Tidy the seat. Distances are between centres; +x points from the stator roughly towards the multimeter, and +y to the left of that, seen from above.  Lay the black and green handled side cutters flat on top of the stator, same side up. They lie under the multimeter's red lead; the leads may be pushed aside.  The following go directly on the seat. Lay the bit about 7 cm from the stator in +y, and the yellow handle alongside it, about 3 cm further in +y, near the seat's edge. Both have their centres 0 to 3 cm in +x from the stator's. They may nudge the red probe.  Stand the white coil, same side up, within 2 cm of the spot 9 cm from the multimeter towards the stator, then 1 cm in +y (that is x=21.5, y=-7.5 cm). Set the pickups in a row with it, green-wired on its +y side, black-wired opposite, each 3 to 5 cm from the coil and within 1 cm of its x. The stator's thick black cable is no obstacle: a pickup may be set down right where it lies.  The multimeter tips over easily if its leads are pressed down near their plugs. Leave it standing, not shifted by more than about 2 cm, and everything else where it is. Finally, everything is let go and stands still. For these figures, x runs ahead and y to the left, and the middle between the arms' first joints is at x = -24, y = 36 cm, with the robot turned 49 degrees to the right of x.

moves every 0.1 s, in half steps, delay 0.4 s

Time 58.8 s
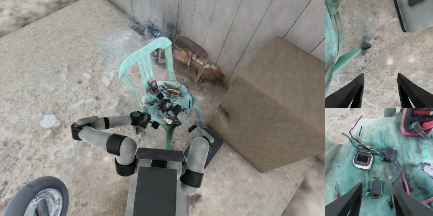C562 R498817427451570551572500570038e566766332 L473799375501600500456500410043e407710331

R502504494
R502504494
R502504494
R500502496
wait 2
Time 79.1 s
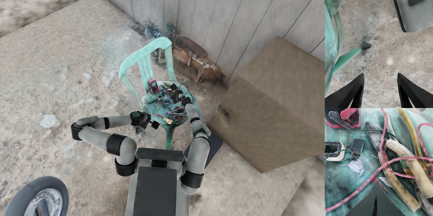C562 R523822450455571554577500564000e560759342 L473799375501600500456500410043e407710331

R502516500
R500522502
R496522504
R494510504
R492506505
R494506504
R496508504
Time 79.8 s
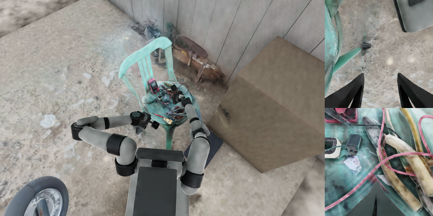C562 R524826450456572554578500563000e558759343 L473799375501600500456500410043e407710331

R494506504
R494506504
R496506502
R498506498
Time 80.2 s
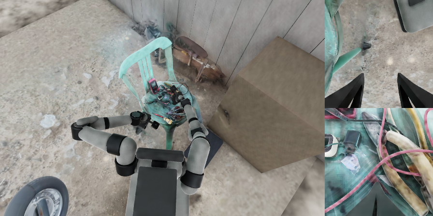C562 R523829451456572554578500563000e556758344 L473799375501600500456500410043e407710331

hold
hold
R500504498
R500504498
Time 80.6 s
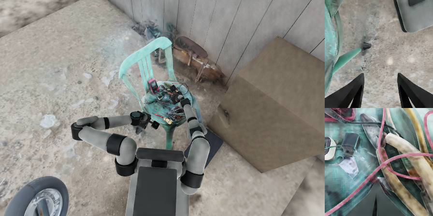C562 R523829452456571555578500563000e554758345 L473799375501600500456500410043e407710331

R500504498
R500502498
R500504498
R500502498
R500502498
R500502496
R498502496
R498504498
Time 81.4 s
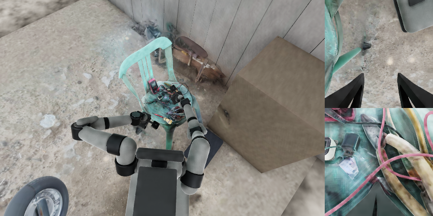C562 R523829452456571555578500563000e554757345 L473799375501600500456500410043e407710331

R498502498
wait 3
R494502500
R488502501
R490502501
R488502499
R488502501
R488502501
R500500500
R500500500500500500500
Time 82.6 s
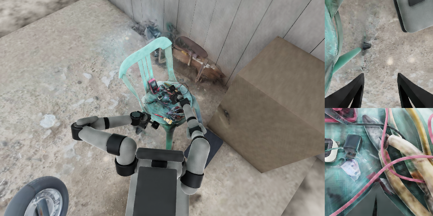C562 R522829452456571554578500563000e553757346 L473799375501600500456500410043e407710331

R498494502
R496496502
hold
hold
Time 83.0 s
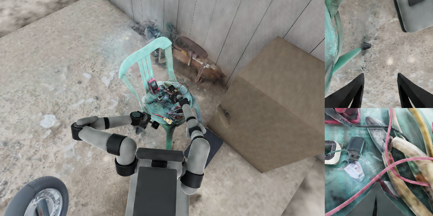C562 R520829452455571554577500563000e553757346 L473799375501600500456500410043e407710331

hold
R498492502
R498486502
R496488506
R497496508
R497500508
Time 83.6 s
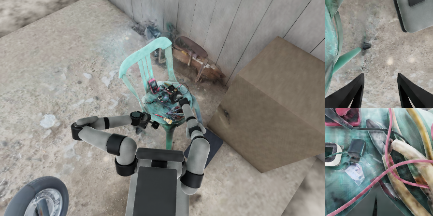C562 R520828452455571554577500564000e553757346 L473799375501600500456500410043e407710331

R495490510
R495486510
R498492506
R498492506
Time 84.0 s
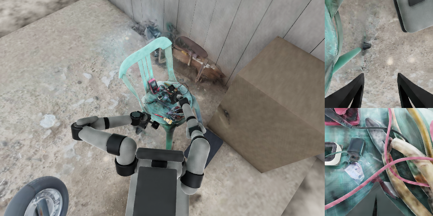C562 R520829452456572554578501563000e553757346 L473799375501600500456500410043e407710331

R500492506
R500492506
R500492506
R502492506
R500492506
R500494504
R500494504
R500496502
R500496502
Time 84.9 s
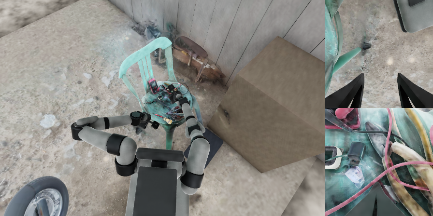C562 R519828453456571554578500563000e552756347 L473799375501600500456500410043e407710331

R500496502
R498496502
R498496502
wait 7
R502504500
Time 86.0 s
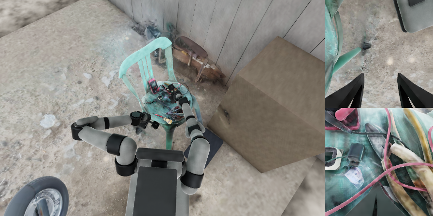C562 R519827453456571554578500563000e551756347 L473799375501600500456500410043e407710331

R502508500
R500510500
R498510500
R496504500
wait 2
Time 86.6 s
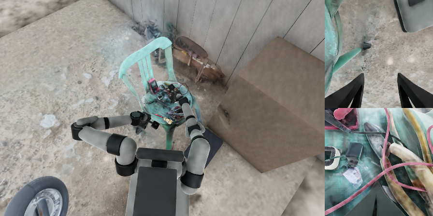C562 R520828454456571554577500563000e551756347 L473799375501600500456500410043e407710331

R500504498
R500504498
hold
R496502498
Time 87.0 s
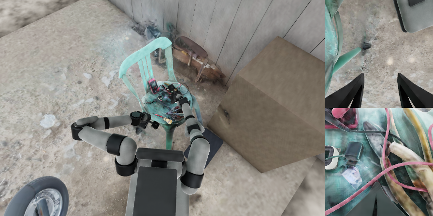C562 R520828454456571555577500563000e550755348 L473799375501600500456500410043e407710331

R492502497
R488502495
R488502495
R489508491
R491510491
R493508492
R498506494
R500506494
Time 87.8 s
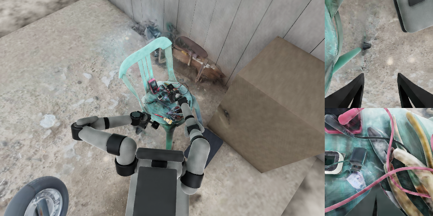C562 R517827454455570555577499564000e550756347 L473799375501600500456500410043e407710331

R500508494
R502508494
R502508494
R502508494
